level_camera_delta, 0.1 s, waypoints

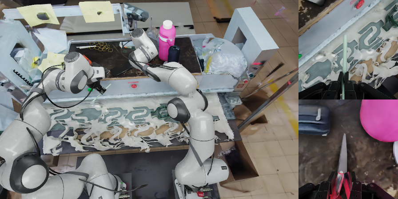R -22 919 911, 15 94 31, 90 0 -43, 33. L -304 870 609, 12 98 15, 82 -1 -58, 6. Camera 1296, -1 84 54, 100 1 0

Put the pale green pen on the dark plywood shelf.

R500506501500500500467 L491501543500499501494
